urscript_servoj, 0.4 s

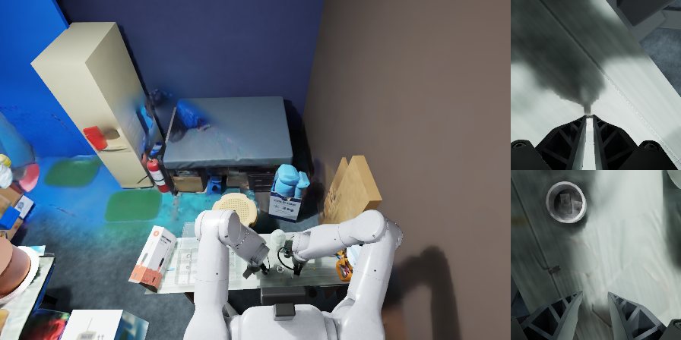R joints 22 -64 -61 -113 96 36 -2, 310 -136 38, 0 0 -100, 95 -32 0, 20. L joints 154 93 -112 -108 -58 11 -17, 303 68 25, 0 0 -100, -75 66 0, 5. Camera -84 77 1257, 63 -2 -78, -4 -100 0
servoj([0.3790, -1.1167, -1.0732, -1.9679, 1.6779, 0.6284, -0.0351]) # right
rq_move(192) # right
servoj([2.6933, 1.6251, -1.9591, -1.8861, -1.0136, 0.2006, -0.3028]) # left
rq_move(240) # left

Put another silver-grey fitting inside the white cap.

servoj([0.4089, -1.0917, -1.1225, -1.9825, 1.5795, 0.5999, 0.0245]) # right
rq_move(188) # right
servoj([2.7078, 1.6636, -2.0071, -1.8455, -1.0578, 0.2305, -0.3318]) # left
rq_move(255) # left
